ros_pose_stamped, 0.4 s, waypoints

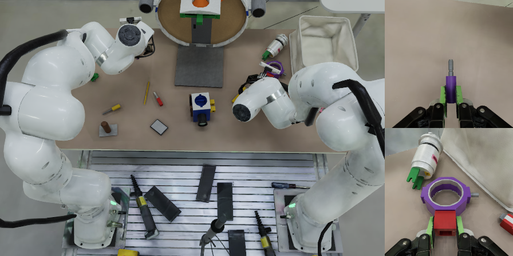R 512 -269 21, 75 -44 -50, -50 -86 0, 31. L 585 275 83, 47 13 -87, 20 -98 -4, 15. Camera -245 18 1165, 42 2 -91, 2 -100 -1
right_pose: {position: {x: 0.5121, y: -0.2688, z: 0.0214}, orientation: {x: 0.834, y: -0.227, z: 0.485, w: 0.129}}
right_gripper: {position: 0.0312}
left_pose: {position: {x: 0.5847, y: 0.2754, z: 0.0832}, orientation: {x: -0.964, y: -0.091, z: -0.247, w: 0.044}}
left_gripper: {position: 0.0153}

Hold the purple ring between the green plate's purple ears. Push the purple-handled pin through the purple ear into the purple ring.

right_pose: {position: {x: 0.5118, y: -0.2685, z: 0.0238}, orientation: {x: 0.835, y: -0.228, z: 0.485, w: 0.130}}
right_gripper: {position: 0.0000}
left_pose: {position: {x: 0.5652, y: 0.2625, z: 0.1334}, orientation: {x: -0.972, y: -0.039, z: -0.222, w: 0.063}}
left_gripper: {position: 0.0003}
